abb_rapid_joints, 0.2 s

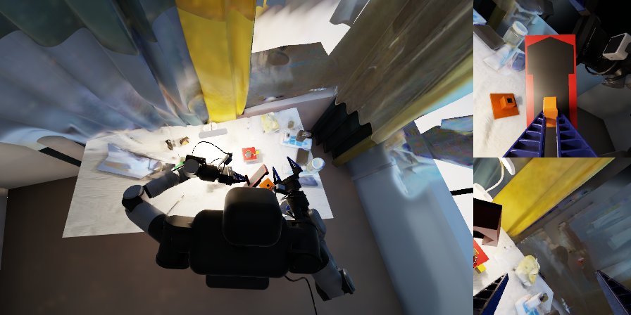R joints 34 -39 8 -139 14 -1 -104, 344 -196 272, 90 42 -5, 28 -50 82, 103. L joints -35 58 -51 -109 137 39 136, 269 -33 227, -5 -98 -21, -71 -11 69, 14. Camera 42 21 1297, 30 0 -95, 3 -100 1
T_ROB_R: MoveAbsJ [34.2,-38.9,7.7,-139.2,14.4,-1.1,-104.4], vmax, fine, tool0;
T_ROB_R: g_MoveTo 103.4;
T_ROB_L: MoveAbsJ [-35.1,58.2,-51.3,-108.7,137.0,38.8,136.0], vmax, fine, tool0;
T_ROB_L: g_MoveTo 13.9;

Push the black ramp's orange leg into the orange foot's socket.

T_ROB_R: MoveAbsJ [35.5,-38.6,6.5,-135.0,17.9,-11.2,-108.2], vmax, fine, tool0;
T_ROB_L: MoveAbsJ [-30.0,56.1,-47.7,-107.8,141.7,36.6,135.9], vmax, fine, tool0;
T_ROB_L: g_MoveTo 0.0;
